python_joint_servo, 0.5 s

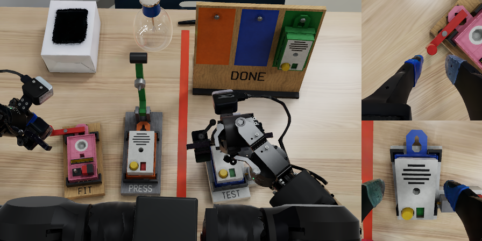R joints 19 23 -42 89 28 -29 -74, 280 -92 72, 25 3 -97, 17 -99 1, 71. L joints -28 -55 44 62 -48 -37 35, 312 291 83, 31 -27 -91, -62 -78 1, 27. Camera -99 -8 1012, 42 1 -91, 2 -100 0
right.servo_j([0.328, 0.393, -0.736, 1.559, 0.483, -0.504, -1.287])
right.gripper.move(0.071)
left.servo_j([-0.482, -0.959, 0.760, 1.089, -0.835, -0.650, 0.617])
left.gripper.move(0.027)

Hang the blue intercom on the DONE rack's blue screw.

right.servo_j([0.324, 0.387, -0.724, 1.559, 0.475, -0.497, -1.289])
left.servo_j([-0.489, -0.963, 0.766, 1.089, -0.840, -0.646, 0.613])
left.gripper.move(0.028)
